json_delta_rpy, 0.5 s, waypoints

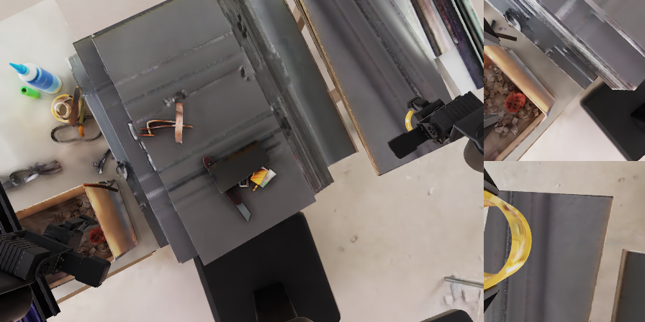R 358 -539 251, 1 -26 -97, 97 25 -5, 87. L 372 336 325, -8 -10 -99, -76 65 0, 70. Camera 399 -27 1133, 2 -4 -100, -34 -94 3

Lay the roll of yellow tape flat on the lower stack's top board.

{"right": {"position": {"x": -44.2, "y": 1.4, "z": -102.3}, "rotation": {"roll": 14.3, "pitch": 1.3, "yaw": -9.9}, "grip": 0.66}, "left": {"position": {"x": -0.1, "y": -0.5, "z": -0.2}, "rotation": {"roll": 0.0, "pitch": 0.0, "yaw": 0.1}, "grip": 0.67}}
